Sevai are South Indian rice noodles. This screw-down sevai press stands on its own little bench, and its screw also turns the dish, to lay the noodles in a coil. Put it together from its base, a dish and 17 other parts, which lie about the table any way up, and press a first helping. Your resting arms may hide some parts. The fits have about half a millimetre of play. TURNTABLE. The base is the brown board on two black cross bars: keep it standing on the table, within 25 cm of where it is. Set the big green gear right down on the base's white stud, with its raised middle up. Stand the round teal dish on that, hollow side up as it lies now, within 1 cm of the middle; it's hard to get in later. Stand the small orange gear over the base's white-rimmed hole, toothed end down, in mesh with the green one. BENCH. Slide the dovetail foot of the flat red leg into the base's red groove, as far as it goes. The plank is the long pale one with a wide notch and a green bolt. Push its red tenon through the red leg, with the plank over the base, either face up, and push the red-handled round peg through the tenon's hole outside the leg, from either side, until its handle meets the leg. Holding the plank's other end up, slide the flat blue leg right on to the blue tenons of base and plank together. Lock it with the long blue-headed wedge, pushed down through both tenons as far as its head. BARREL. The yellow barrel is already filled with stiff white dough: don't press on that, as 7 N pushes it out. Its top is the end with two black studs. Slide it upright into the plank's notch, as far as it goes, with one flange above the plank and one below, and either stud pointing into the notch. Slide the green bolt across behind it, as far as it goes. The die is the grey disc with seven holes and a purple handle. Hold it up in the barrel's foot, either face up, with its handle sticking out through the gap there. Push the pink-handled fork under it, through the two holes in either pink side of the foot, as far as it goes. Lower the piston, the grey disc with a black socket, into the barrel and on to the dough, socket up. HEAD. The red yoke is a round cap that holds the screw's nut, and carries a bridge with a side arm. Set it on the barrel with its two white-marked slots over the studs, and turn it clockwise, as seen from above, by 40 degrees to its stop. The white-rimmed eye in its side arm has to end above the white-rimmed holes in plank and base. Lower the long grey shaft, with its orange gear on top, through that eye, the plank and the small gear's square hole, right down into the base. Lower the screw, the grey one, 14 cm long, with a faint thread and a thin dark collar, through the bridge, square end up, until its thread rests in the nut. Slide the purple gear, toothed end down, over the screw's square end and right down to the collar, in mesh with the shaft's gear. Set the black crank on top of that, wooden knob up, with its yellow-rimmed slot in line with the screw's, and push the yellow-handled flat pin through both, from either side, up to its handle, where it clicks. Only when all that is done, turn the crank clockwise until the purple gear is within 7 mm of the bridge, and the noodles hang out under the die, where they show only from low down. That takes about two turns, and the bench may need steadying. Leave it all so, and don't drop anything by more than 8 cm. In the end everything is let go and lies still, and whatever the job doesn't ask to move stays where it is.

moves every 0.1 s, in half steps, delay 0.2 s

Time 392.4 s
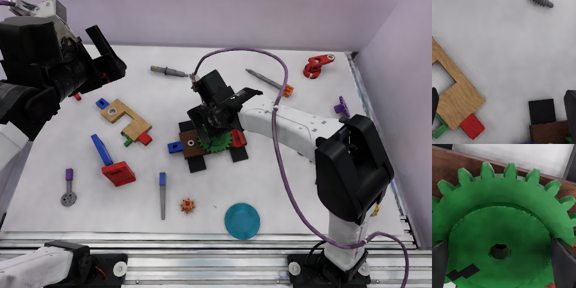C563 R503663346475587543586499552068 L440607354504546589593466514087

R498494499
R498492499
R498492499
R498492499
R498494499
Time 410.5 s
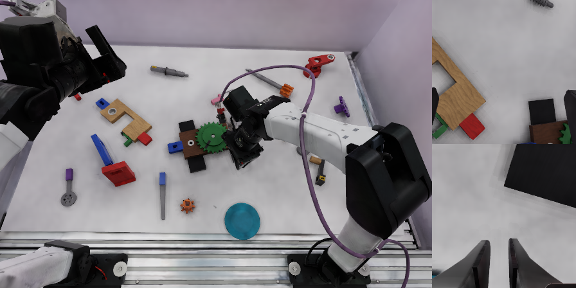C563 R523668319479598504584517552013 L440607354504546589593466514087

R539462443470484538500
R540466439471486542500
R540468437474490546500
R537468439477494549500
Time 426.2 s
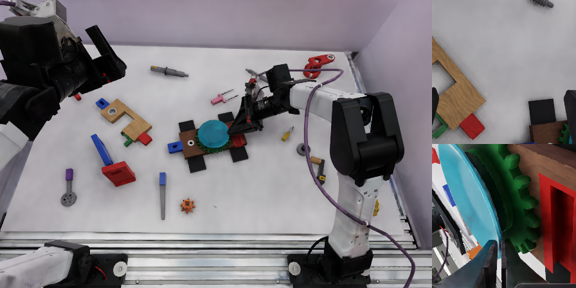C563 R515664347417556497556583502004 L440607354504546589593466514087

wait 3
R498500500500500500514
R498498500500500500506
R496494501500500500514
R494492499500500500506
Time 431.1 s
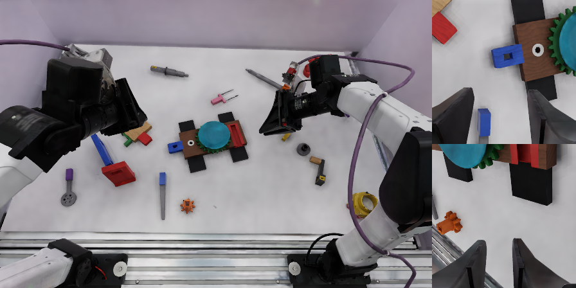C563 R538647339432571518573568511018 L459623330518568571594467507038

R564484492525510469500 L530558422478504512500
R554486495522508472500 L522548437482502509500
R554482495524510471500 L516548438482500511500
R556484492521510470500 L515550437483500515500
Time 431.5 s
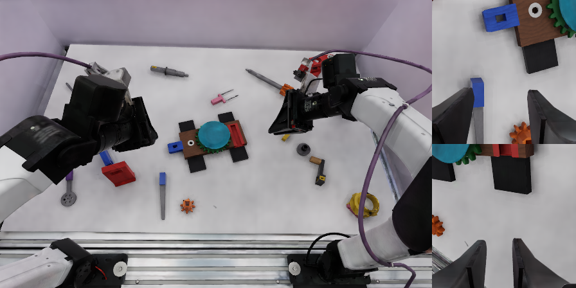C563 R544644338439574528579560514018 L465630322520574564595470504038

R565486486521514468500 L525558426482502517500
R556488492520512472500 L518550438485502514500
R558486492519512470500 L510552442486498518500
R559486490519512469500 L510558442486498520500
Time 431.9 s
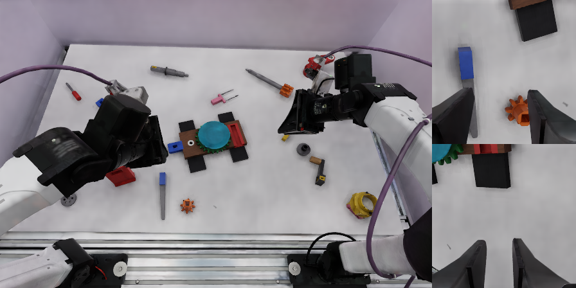C563 R550640336448576537585551515018 L471635313521578559596473501038

R567484488519514467500 L520566429485500524500
R557488490516512471500 L510558442487500522500
R559486490515514469500 L505558445489498523500
R561488489515514469500 L505556445492498525500
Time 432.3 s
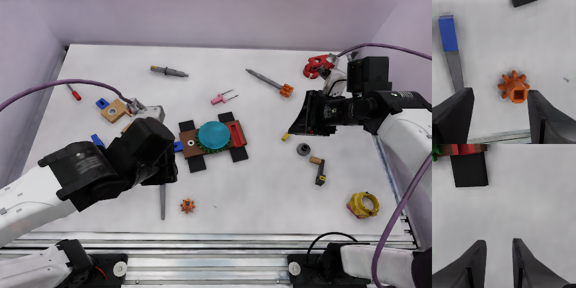C563 R556636334457577546590541514018 L477640304520582554598478498038

R568488485516518465500 L513564435490500527500
R559488488513514470500 L507556445492500525500
R561484489515516469500 L502556448494498526500
R565484488515518469500 L500552451498498525500
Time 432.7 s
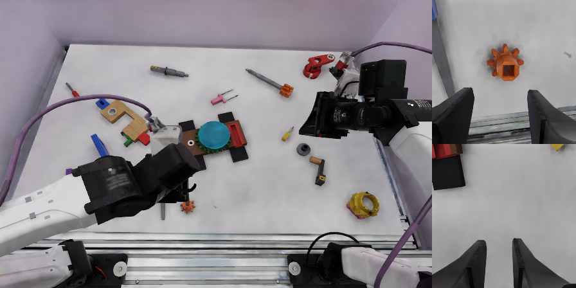C563 R562633332467577554594532512018 L483647295516585549599485494038

R569486487515520468500 L505556445500502527500
R559486490511516470500 L497546455500500525500
R560484491511516470500 L486542485502496518500
R560488491509516471500 L477538508504492516500
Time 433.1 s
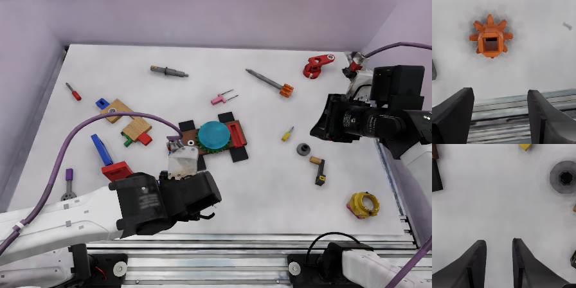C563 R567629329477576561597523508018 L488653287512588547599492490038

R562488491510518473500 L475540516505494513500
R555486490512516472500 L480542517503496512500
R548490492509514477500 L479534515505496511500
R542494494507512478500 L481522515504496509500
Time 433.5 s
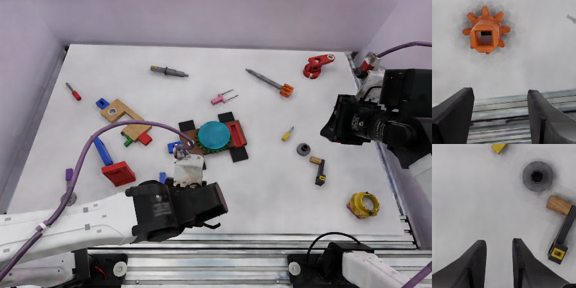C563 R573626328487574566599515503018 L488658286510588546599495490038

R540496496505512480500 L482516511504498509500
R542498496505512480500 L477514508503498512500
R542496496505512480500 L475516506503498514500
R542494496505512480500 L473516507501498514500
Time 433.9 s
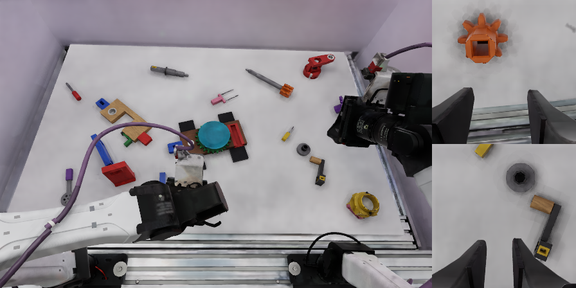C563 R576625327493573568599510500018 L489659287510588547599493491038

R536494497504510483500 L472516505501498514500
R531498501502510485500 L474512504501498512500
R527500502503508487500 L480508503502500510500
R525500502503508487500 L485504499502502508500
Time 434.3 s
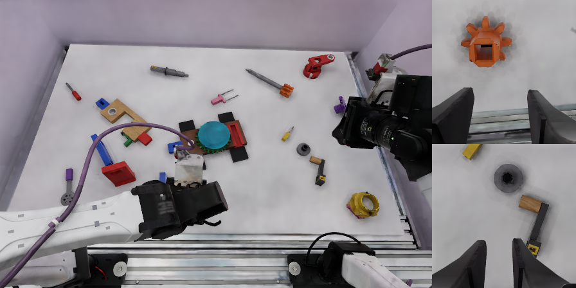C563 R578624326497572570600507498018 L488661287508588547600495492038

R523500502503506487500 L489502499
R523500502503506487500 L493500498
R519500503503506489500 L498500499
R514498505502504493500
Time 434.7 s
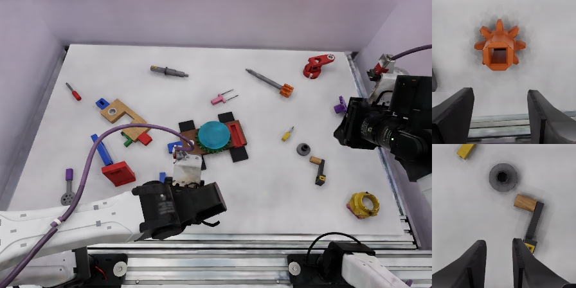C563 R579624325499572570600505496018 L486661288505587548600499492038

R508496506
R504494507
R502494508
R499494506
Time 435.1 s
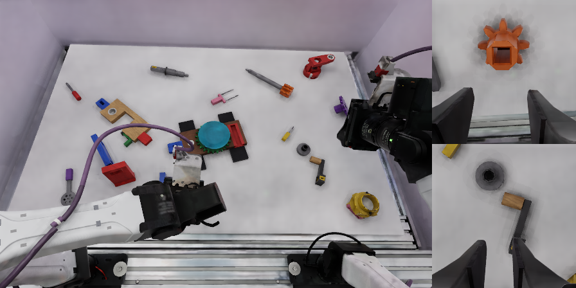C563 R581624325503572569600501494018 L486661288505587548600500491038

R497496505
R497498503
R497498503
hold
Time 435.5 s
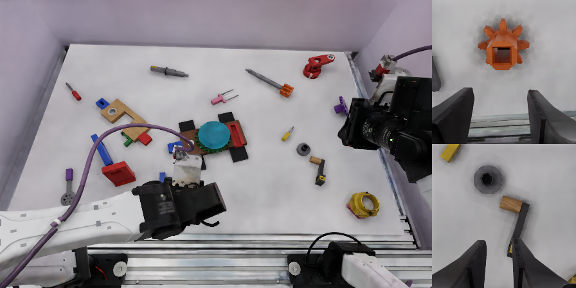C563 R581624326504571570600501494018 L486661288505587548600500491038

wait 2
L503510503
L502520508500498498500
L503530514
L505534519501498496500
L511530520502498493500
L514520515502500493500
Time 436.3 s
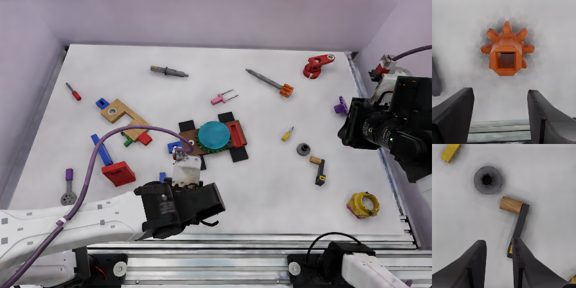C563 R581624326504571570600501494018 L485664288503588548600501492038

L516514515502500493500
L514514515501500494500
L510516514
L508518515
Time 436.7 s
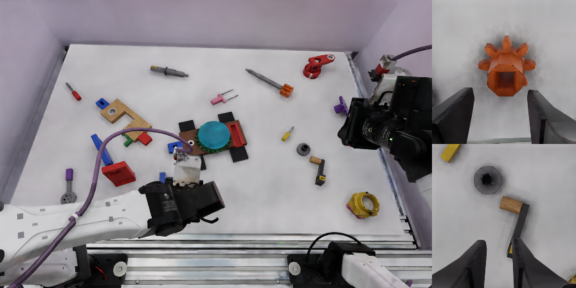C563 R581624326504571570600501494018 L485668290504587549600500492038

L509516512
L510512508
L511506503
L511504501
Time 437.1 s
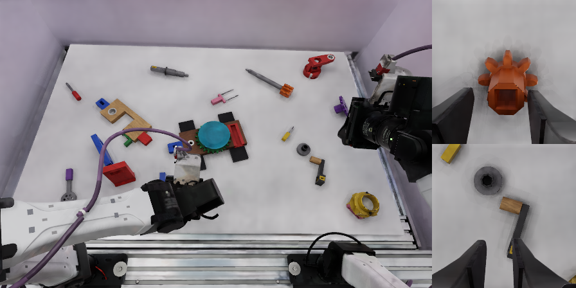C563 R581624326504571570600501494018 L485670292503587549600500493038

L508502500
L508502500
L508504500
L506504501
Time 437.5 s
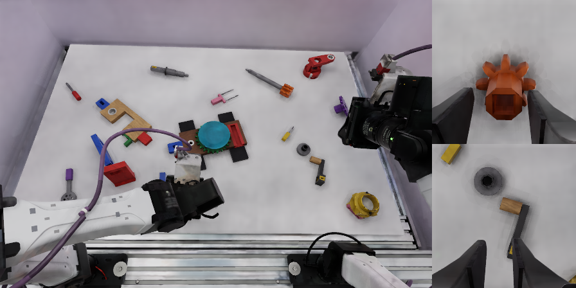C563 R582624326504571570600501494018 L485670293504587550600500493038

L504502499
hold
hold
hold
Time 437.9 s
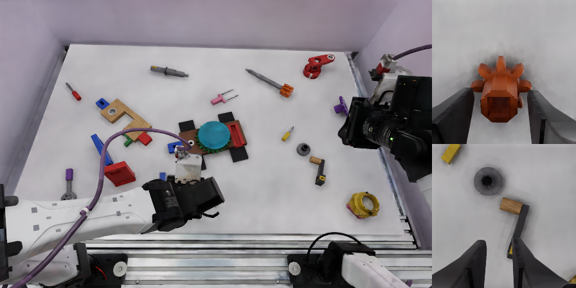C563 R582624326504571570600501494018 L486671293505587549600498493038

hold
L500500500502500500463
L500500500502500500463
L500500500502500500475
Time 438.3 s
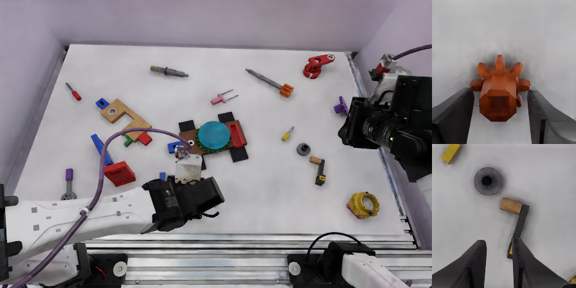C563 R582624326504571570600501494018 L486671293505587548600498493032

L500498500500500500480
L500498500500500500480
L500498500502500500480
L500488500
L500476500
L499458502
L499440502
L503426503
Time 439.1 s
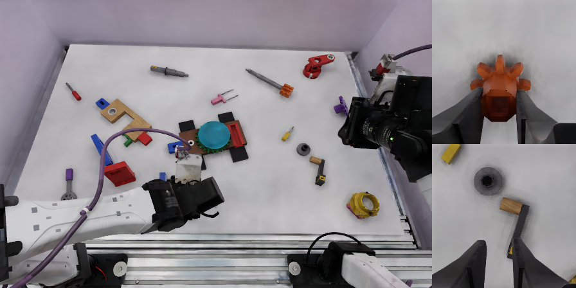C563 R582624326504571570600501494018 L486671292505587548600498492022

L508420506
L503440503
L499460502
L498474500
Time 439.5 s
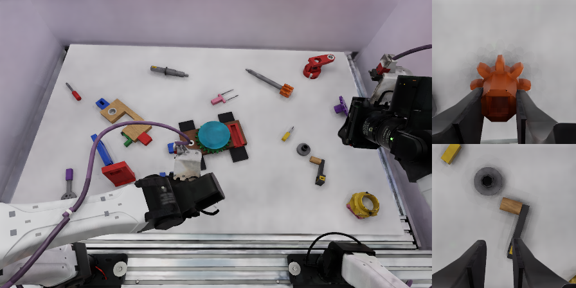C563 R582624326504571570600501494018 L486664293506587549600498492022

L500476502
L505476505
L508476506
L508476506
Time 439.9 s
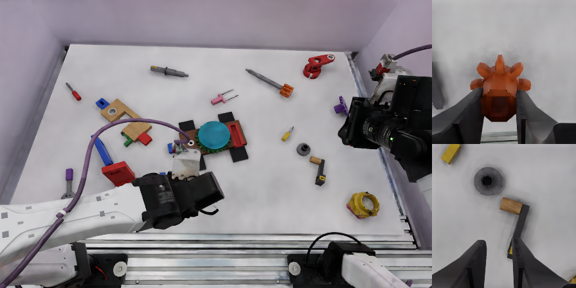C563 R581624326504571570600501494018 L485662292504588548600500492022

L505482505
L500490502
hold
hold
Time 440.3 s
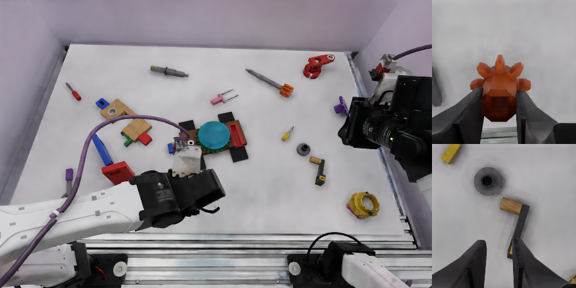C563 R581624326504571570600501494018 L486659293506587549600498492022

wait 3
L500500516
L500498533
L500494560498500500490
L504492582
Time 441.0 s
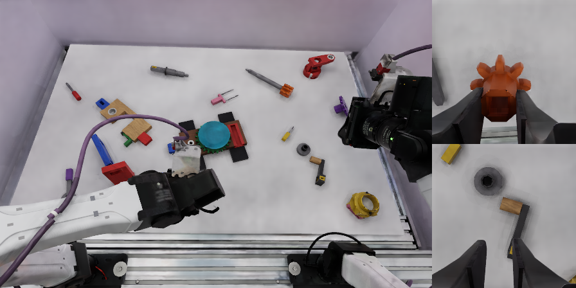C563 R581624326504571570600501494018 L486659293505587549600498493022

L510500564496504501490
L511506561494510501490
L511506561494512499490
L513502569493510498490
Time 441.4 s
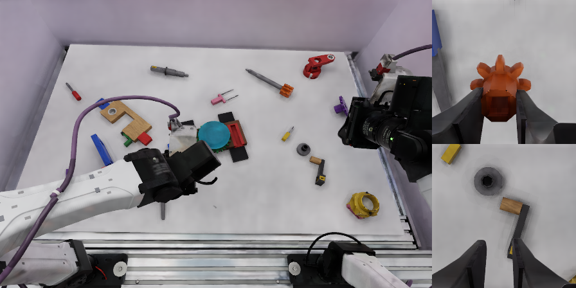C563 R581624326504571570600501494018 L484656305502586551600499498022

L512500582495508497490
L514502583495510497490
L515504577495512497490
L514504581495512497490
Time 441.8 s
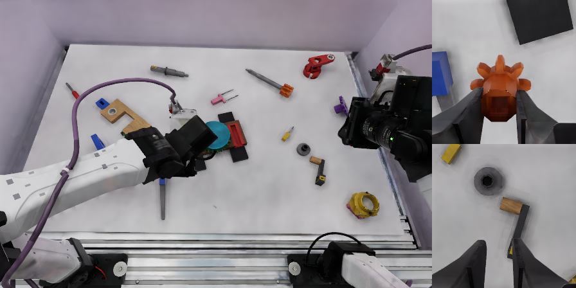C563 R581624326504571570600501494018 L483655316501587550600500497022

L512504583497512497490
L515502579497512495490
L515512570497510495490
L518520557497510495490
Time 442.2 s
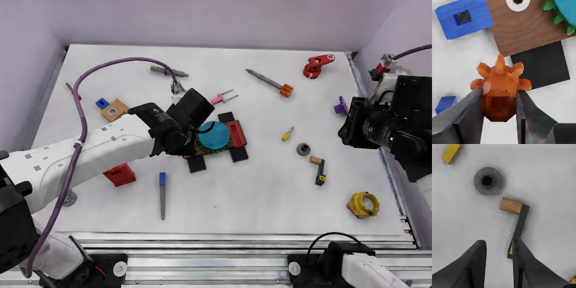C563 R581624326504571570600501494018 L483653329501587550600501496022

L522526548499510496490
L523526542499510496490
L522520530499508494490
L522520521498508492490
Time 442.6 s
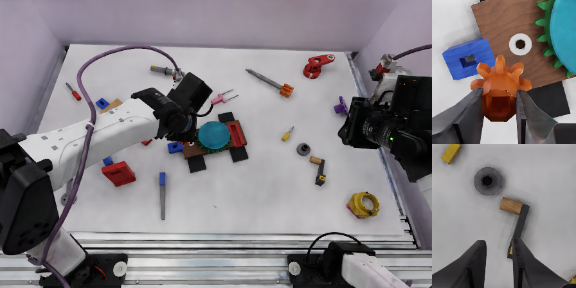C563 R581624326504571570600501494018 L483655337501587550600501495022

L522524513498506492490
L523530511498506492490
L523534509499506494490
L522538507497506495490
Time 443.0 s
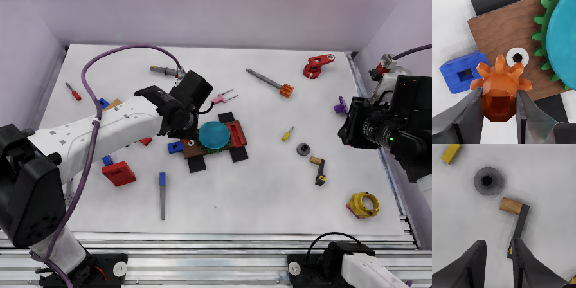C563 R581624326504571570600501494018 L484656340502587550600501494022

L520540505497506495490
L517538502497506495490
L516534500495506495490
L514532497495506497490
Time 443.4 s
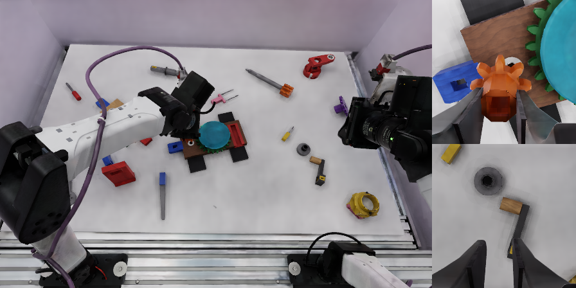C563 R581624326504571570600501494018 L485657341503586551600500494022

L513532493493506498490
L511532493493506498490
L511530495495504497490
L509528494495504497490
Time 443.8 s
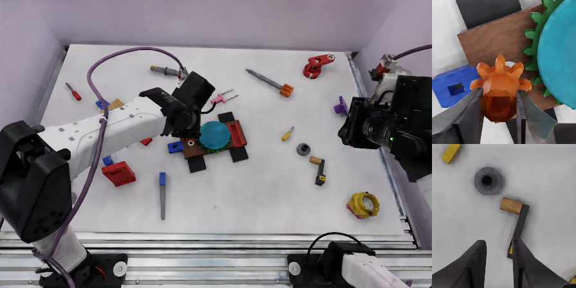C563 R581624326504571570600501494018 L485658342503586551600500494022

L507520494
L503508497
hold
hold
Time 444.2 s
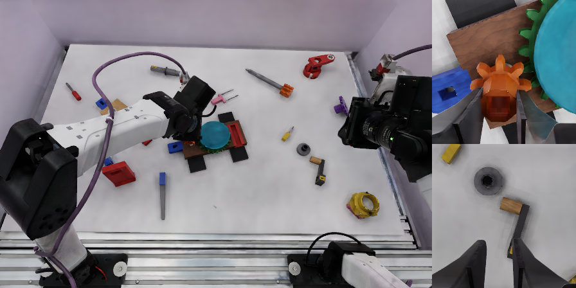C563 R581624326504571570600501494018 L486662341505587549600499492022

hold
hold
hold
L498502499499500502490
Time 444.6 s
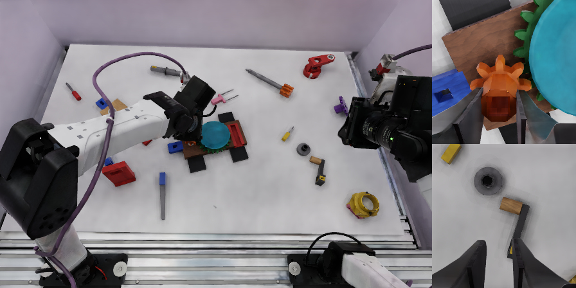C563 R581624326504571570600501494018 L487662341506587549600498492022

L497506497495502503490
L497506497
L497504497
L499502496
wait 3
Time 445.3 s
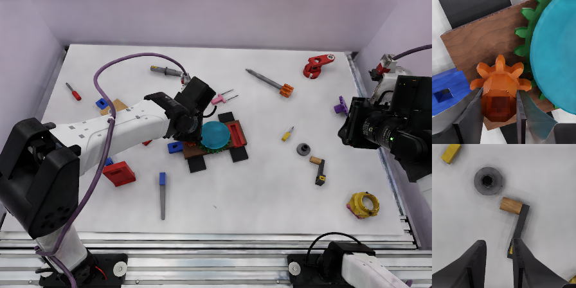C563 R581624326504571570600501494018 L487662341506588548600499491022

hold
L500496502
L503494505
L503494505
L503496503
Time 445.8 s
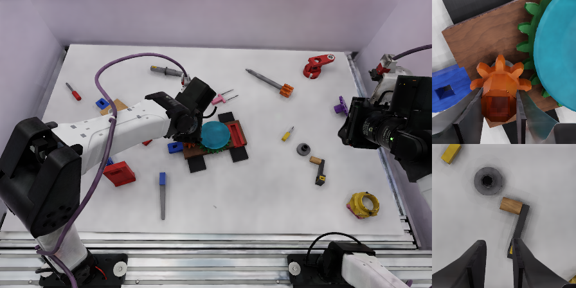C563 R581624326504571570600501494018 L486663340505588547600500491022

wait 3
L500504502
L499506504502500500490
L499510504
L501512504
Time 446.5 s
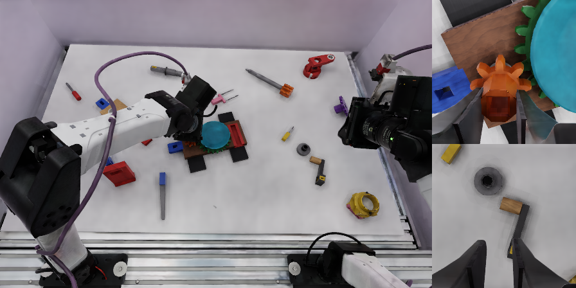C563 R581624326504571570600501494018 L487662341505588547600499491022

L499516502
L498522500
L496520499
L495520497
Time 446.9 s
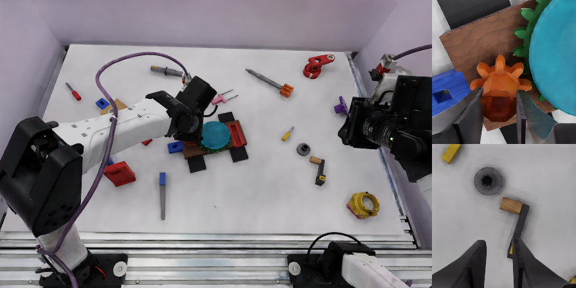C563 R581624326504571570600501494018 L487663341505588547600499490022

L495518495
L495516497
L495516495
L493516496
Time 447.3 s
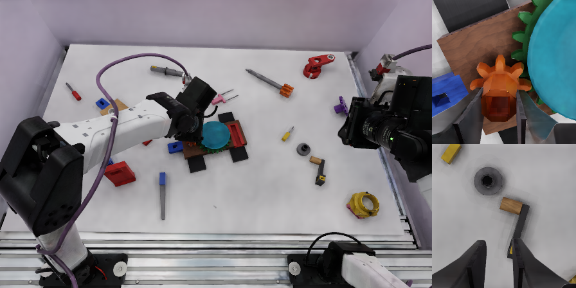C563 R581624326504571570600501494018 L487663341506588548600499490022

L495514495
L493514496
L492514494
L492514494
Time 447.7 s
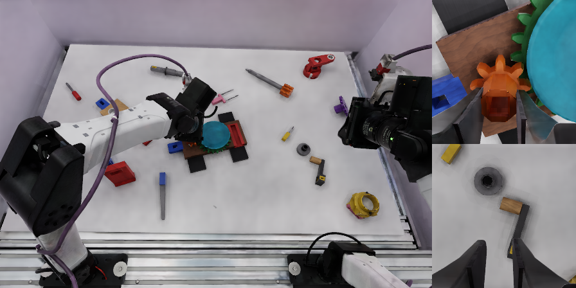C563 R581624326504571570600501494018 L487664342506587548599499490022

L492514494
L492514494
L492514494
L497496497
L500478500500500500490
L495462497499498502490
L492448494497498503490
L493450496
L495460497
L495472495
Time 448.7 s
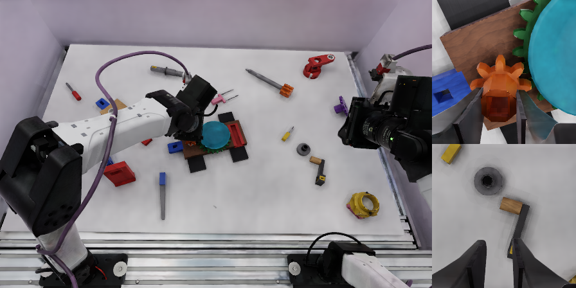C563 R581624326504571570600501494018 L487662341505588547599500490022

L496472499
L499470502
L499470504
L501472504
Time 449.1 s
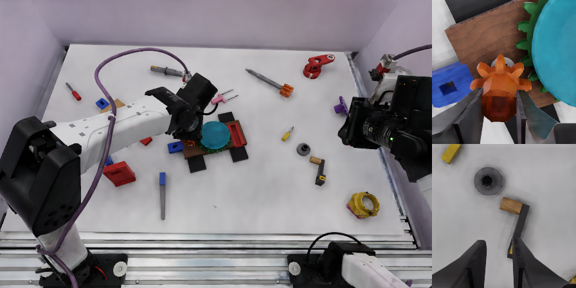C563 R581624326504571570600501494018 L486661340504589545599501490022

L501474504
L501478504
L501484504
L501492504
